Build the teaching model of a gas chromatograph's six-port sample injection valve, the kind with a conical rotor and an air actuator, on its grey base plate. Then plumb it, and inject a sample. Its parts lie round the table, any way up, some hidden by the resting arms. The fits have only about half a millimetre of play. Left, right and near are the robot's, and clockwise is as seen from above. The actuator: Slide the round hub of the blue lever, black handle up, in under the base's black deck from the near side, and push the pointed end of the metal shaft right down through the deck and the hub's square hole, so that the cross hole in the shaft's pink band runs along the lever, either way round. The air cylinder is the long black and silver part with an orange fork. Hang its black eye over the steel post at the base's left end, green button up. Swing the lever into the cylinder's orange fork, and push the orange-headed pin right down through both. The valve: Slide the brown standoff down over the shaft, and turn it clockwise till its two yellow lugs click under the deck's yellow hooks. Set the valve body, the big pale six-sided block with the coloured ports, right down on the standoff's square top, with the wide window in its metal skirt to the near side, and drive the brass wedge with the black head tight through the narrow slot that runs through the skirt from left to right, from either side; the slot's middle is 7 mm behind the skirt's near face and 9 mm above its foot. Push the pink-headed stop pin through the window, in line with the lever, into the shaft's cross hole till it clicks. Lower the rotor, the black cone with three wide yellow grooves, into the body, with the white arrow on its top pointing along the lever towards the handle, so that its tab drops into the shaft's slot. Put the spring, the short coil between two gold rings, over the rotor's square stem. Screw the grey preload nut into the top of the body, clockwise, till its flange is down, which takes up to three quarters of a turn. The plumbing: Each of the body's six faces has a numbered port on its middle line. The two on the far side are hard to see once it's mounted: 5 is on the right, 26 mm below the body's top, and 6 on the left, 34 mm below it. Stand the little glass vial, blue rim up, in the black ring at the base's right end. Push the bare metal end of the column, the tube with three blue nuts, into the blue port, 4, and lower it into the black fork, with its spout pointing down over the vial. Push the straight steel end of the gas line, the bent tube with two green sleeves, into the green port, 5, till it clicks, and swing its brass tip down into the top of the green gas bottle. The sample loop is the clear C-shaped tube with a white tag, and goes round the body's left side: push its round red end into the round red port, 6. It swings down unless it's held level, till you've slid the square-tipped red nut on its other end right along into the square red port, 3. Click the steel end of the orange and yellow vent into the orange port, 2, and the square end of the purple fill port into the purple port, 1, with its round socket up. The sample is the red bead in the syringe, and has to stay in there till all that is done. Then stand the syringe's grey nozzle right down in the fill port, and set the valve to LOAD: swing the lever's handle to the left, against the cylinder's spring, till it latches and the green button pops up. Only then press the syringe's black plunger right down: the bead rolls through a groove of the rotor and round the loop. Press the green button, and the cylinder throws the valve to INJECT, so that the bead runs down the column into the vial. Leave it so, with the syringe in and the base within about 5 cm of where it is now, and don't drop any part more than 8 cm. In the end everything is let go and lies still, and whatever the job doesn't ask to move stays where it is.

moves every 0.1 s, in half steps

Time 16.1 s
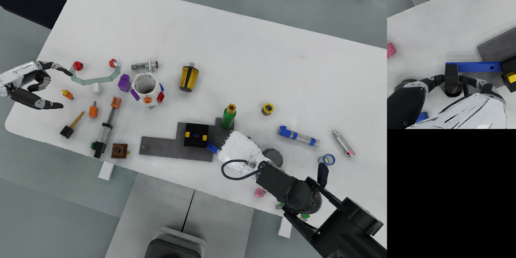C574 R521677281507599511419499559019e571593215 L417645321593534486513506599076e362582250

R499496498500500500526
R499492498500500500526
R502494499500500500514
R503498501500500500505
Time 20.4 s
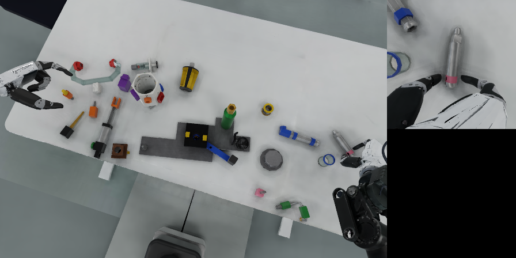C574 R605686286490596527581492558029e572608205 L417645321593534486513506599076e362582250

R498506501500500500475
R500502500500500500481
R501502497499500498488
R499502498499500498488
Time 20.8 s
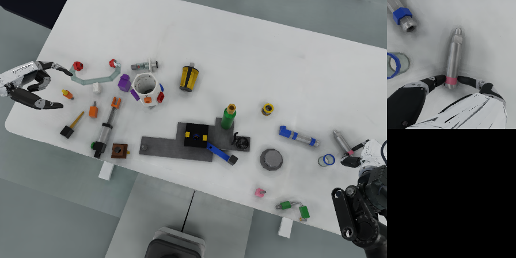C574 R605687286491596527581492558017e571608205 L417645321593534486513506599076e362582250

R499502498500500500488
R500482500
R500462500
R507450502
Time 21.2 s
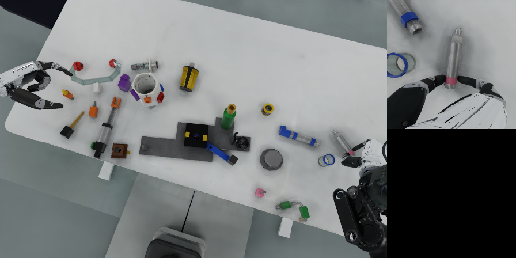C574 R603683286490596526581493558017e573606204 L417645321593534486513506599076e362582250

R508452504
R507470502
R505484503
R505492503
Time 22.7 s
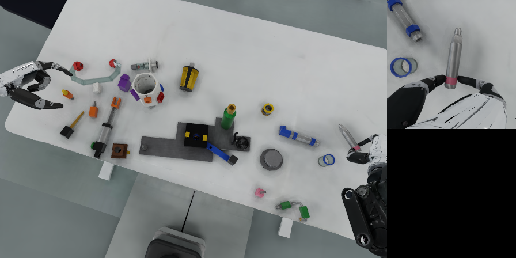C574 R604677288488595530582492557017e576603202 L417645321593534486513506599076e362582250

R470468550527502523490
R459462562533502531490
R444450571540504539490
R431444578545504548490
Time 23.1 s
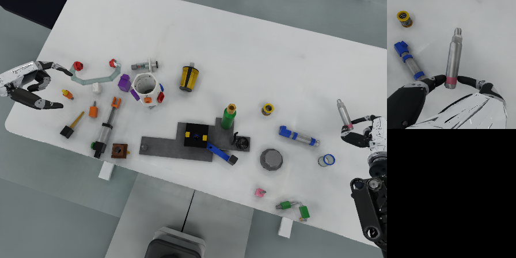C574 R594666303467576556585498553017e574605203 L417645321593534486513506599076e362582250

R415440573547502554490
R408442564546502556490
R400438554543500559490
R397434547544500563490
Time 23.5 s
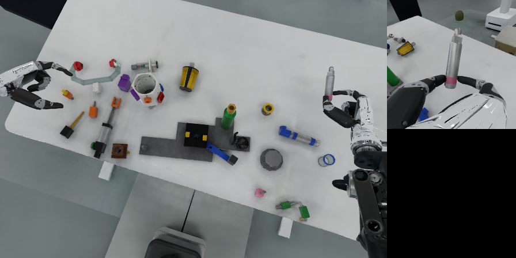C574 R576650317445533577583515554017e570611204 L417645321593534486513506599076e362582250

R394430537543498566490
R390432530540498569490
R393430521537496572490
R393434514533496575490
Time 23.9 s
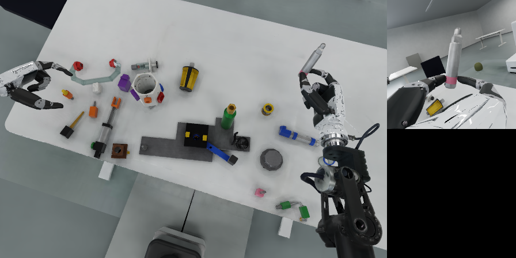C574 R558635323440485579572534561017e563619204 L417645321593534486513506599076e362582250

R398438504528496579490
R398442498523492581490e444540502
R406454491516490581490e447534499
R412462489514490580490
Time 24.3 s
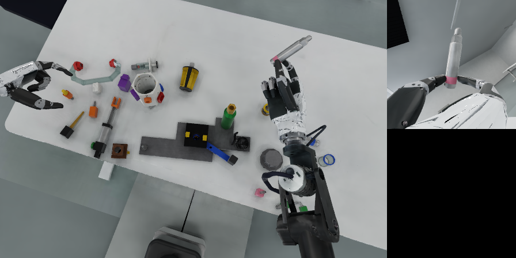C574 R538621323464438570538559572016e551628204 L417645321593534486513506599076e362582250

R417474483506490582490
R415482480503486585490
R419496478497486585490e449524487
R423506479492486585490e460516488
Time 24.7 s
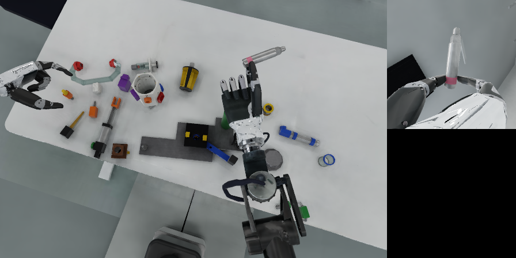C574 R522618319501427568491568573016e539634202 L417645321593534486513506599076e362582250

R429518477489486580490
R432526474484486579490
R436538473480486578490
R440544471477488577490
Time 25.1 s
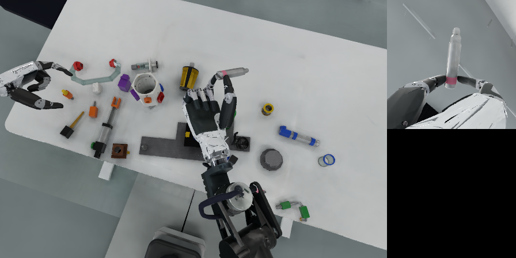C574 R509624315533447578446557561016e535636200 L417645321593534486513506599076e362582250

R445558468471492577490
R448568465468492574490
R457578459466496568490
R467584456464500563490
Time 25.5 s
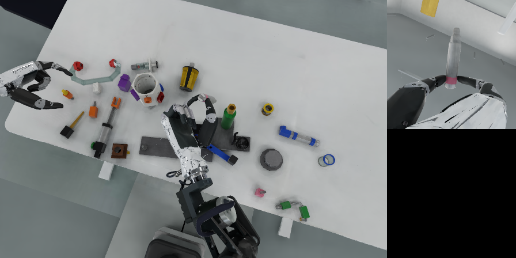C574 R500638307547490588419533548016e535637197 L417645321593534486513506599076e362582250

R475582456465502554490
R480580458466502545490
R484568465472502535490e504504482
R490560470476502529490e509502489
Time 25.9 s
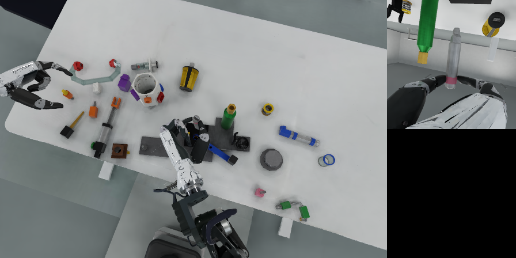C574 R496653300546525585411516543016e534639192 L417645321593534486513506599076e362582250

R496552482488502515490
R499550490495502504490
R498534494e508498504
R494514496e511496507
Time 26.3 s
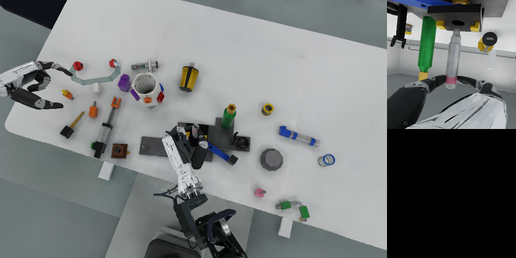C574 R496660298546530584411514544016e535639191 L417645321593534486513506599076e362582250

hold
hold
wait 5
R501504497504494501490
R501510497507490502490
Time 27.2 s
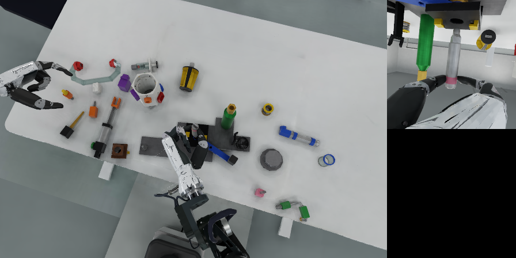C574 R496660298543528586410512542015e537638192 L417645321593534486513506599076e362582250

R505516496502494499490
R503512495e523490513
R499510496e525490517
R504504505
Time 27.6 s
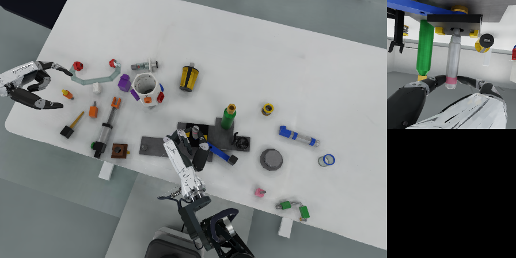C574 R496663298542528586409513540015e540637193 L417645321593534486513506599076e362582250

R501510502
R498512501
R497512499e510494511
R496514499e511492515
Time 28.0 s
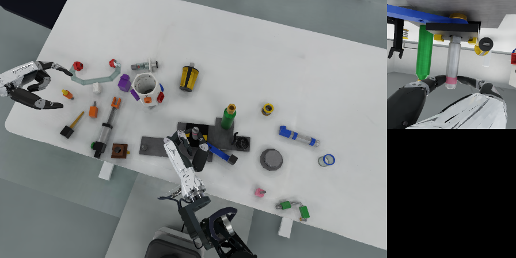C574 R496665297542528586409512540015e541637194 L417645321593534486513506599076e362582250

R503512503
R503512501
R499510498
R499512498
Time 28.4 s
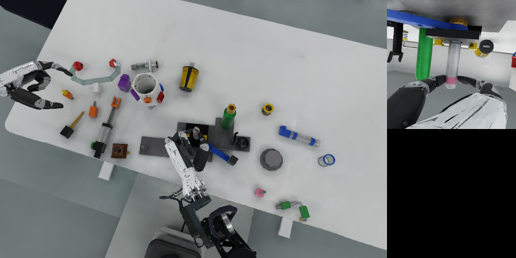C574 R496667298542527587409513540015e542636196 L417645321593534486513506599076e362582250

R499512498e506494513
R499512498e509492516
R500510500
R500508500
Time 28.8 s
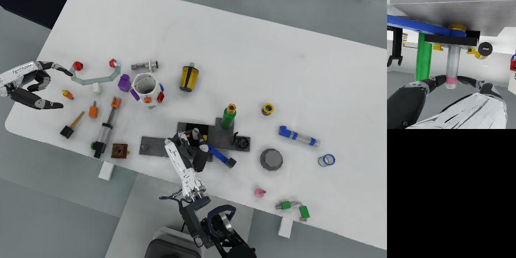C574 R496669298542527587409512540015e543635197 L417645321593534486513506599076e362582250

R500508500
R502510499
R502510499
R500510500e506492513
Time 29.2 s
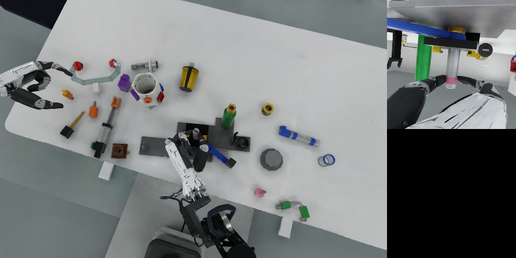C574 R496670298542527587409512540015e542635197 L417645321593534486513506599076e362582250

R499510498e508492512
R500500500500500500490
hold
hold
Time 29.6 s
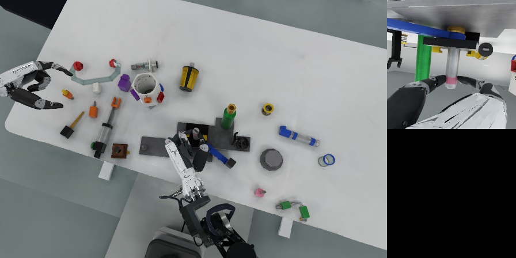C574 R496670298542527587409512541015e543634199 L417645321593534486513506599076e362582250

hold
R500502500500500500514
R500502500500500500513
R500500500500500500509
hold
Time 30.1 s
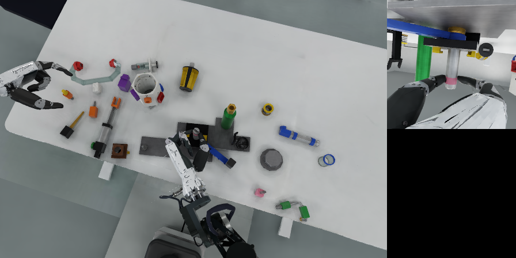C574 R496670298542527587409512541017e543634199 L417645321593534486513506599076e362582250

hold
hold
R497500497500500500527
R496498493500500500527
R496498495500500500515
